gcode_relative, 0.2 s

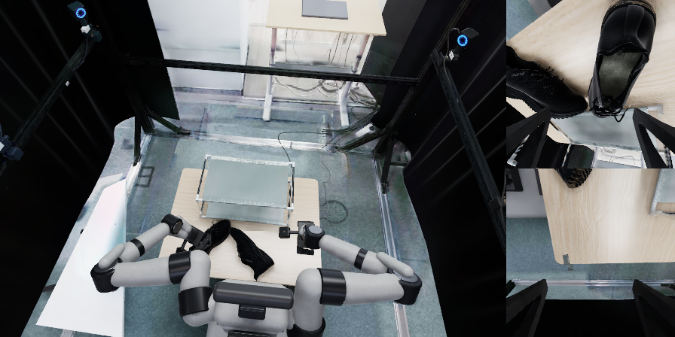R 304 -193 251, 2 -1 -100, 100 -2 2, 89. L 305 247 164, 10 -34 -94, 44 86 -27, 89. Camera -120 5 1418, 55 3 -83, 8 -100 2

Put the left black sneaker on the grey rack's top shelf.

T2 G91 G1 X-4.7 Y4.1 Z0.0 A-0.1 B1.0 C-1.6 S89.1
